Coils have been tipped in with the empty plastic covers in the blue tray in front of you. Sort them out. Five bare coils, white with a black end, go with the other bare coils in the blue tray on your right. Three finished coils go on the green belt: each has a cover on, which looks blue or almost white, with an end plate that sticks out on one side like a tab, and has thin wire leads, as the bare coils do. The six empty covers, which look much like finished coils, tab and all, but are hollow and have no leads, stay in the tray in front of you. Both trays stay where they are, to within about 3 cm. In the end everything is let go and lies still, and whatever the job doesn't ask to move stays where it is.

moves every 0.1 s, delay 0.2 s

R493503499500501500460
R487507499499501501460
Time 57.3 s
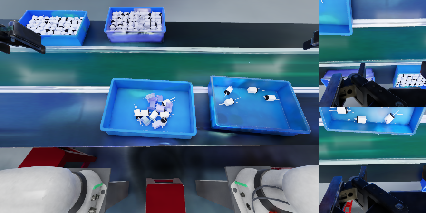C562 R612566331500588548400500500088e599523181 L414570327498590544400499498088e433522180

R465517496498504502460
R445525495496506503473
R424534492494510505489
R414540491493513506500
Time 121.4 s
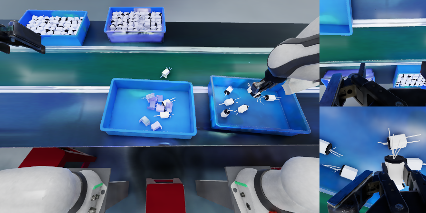C562 R618638338501600499405500467027e600497251 L414570327498590544400499498088e433522180

R525551505
R517550504
R512540503
R509530502
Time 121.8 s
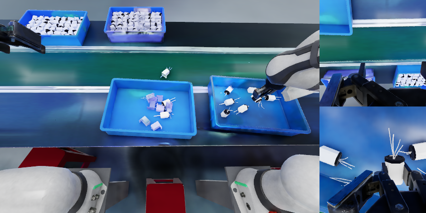C562 R627651339501600499405500467027e606500265 L414570327498590544400499498088e433522180

R508517502
R508507501
R508500500502498500490
R508498500503498500490
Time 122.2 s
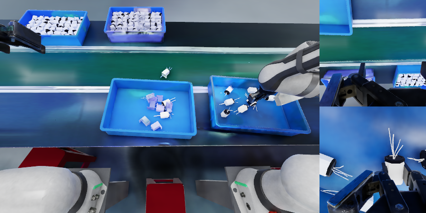C562 R627661339500600498406499467027e609504275 L414570327498590544400499498088e433522180

R507498499503498500490
R506498498
R502499496
R498499496
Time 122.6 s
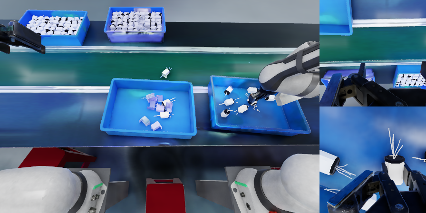C562 R629661340500600499406500466027e610504275 L414570327498590544400499498088e433522180

R496499496
R495499497
R496498498
R497498499
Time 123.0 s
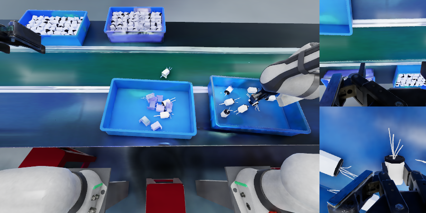C562 R630661340500600500406500465027e610504275 L414570327498590544400499498088e433522180

R499497499
R500497499
R501497499
R501497499
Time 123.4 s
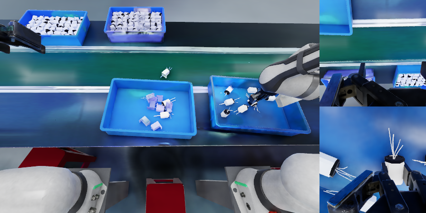C562 R629661339500600500406500465027e610504275 L414570327498590544400499498088e433522180

R500497500
hold
hold
hold
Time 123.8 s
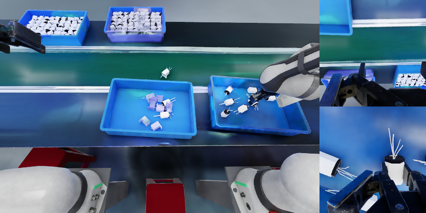C562 R629661339500600501406500465027e610504275 L414570327498590544400499498088e433522180

hold
hold
R500501499499500500515
R500501499499500500515
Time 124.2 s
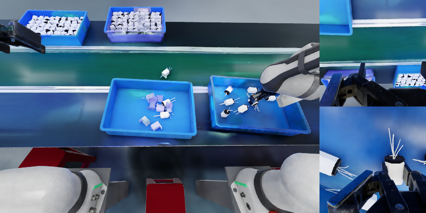C562 R629660339500600501406500465027e610504274 L414570327498590544400499498088e433522180

R500501499499500500515
R500500500499500500509
hold
hold
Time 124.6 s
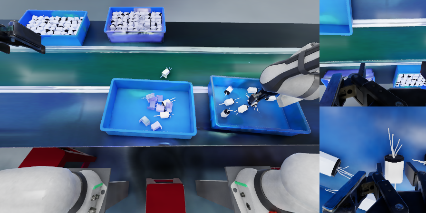C562 R629660339500600501406500465042e610504274 L414570327498590544400499498088e433522180

hold
hold
hold
R500500502
R500500502
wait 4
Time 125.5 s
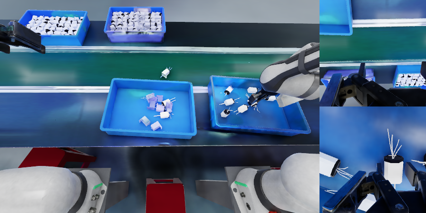C562 R629660339500600500406500465042e610504274 L414570327498590544400499498088e433522180

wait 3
R501493500500501500509
R501486500500501500509
R500471500500501500509
R497458499
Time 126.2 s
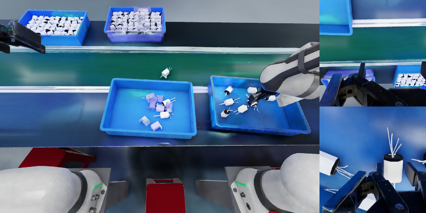C562 R629660339500600500406500465046e609503273 L414570327498590544400499498088e433522180

R487451498501498499500
R476449497501497499500
R457455494501494500500
R443462490501492500500
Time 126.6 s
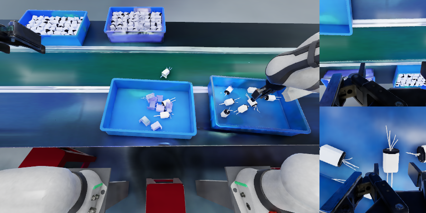C562 R628650340500600499407500464051e606500266 L414570327498590544400499498088e433522180

R428472486502490500500
R418480484502488501500
R409487483502485501500
R405492483501483501500
